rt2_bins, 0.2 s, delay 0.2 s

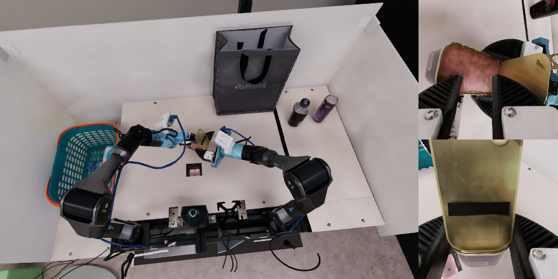R 303 -8 126, 44 81 -38, 89 -46 3, 53. L 302 31 158, 20 -71 -67, -21 -70 68, 28. Camera -108 -13 958, 46 -3 -89, -9 -100 -1

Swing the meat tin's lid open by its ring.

0 128 128 128 128 128 128 224 126 124 133 127 128 128 81
